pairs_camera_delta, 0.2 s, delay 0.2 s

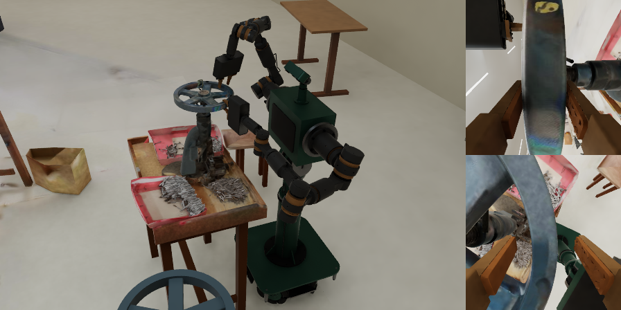R -42 -330 1899, -20 69 69, 71 -39 59, 46. L -33 -216 1765, -53 -49 69, -3 83 56, 28. Camera 1243, 0 -83 -56

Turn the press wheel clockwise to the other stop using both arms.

R: position x=+3 y=-18 z=-16 rotation rx=-0.3 ry=+1.6 rz=+1.3 grip=+1 | L: position x=-3 y=+1 z=-3 rotation rx=-0.4 ry=+0.4 rz=+0.2 grip=-4
